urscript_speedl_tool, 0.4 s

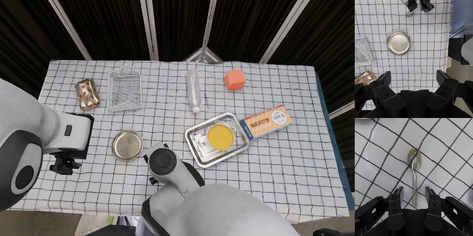R -31 819 79, 0 100 0, 86 0 51, 42. L -260 539 121, -1 100 3, -5 3 -100, 85. Camera 857, 1 93 37, 100 -1 0

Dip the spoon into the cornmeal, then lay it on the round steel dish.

speedl(in_tool([0.000, 0.001, 0.021, 0.00, 0.00, 0.00]), a=5) # right
rq_move(128) # right
speedl(in_tool([0.000, 0.000, 0.000, 0.00, 0.00, 0.00]), a=5) # left
rq_move(0) # left
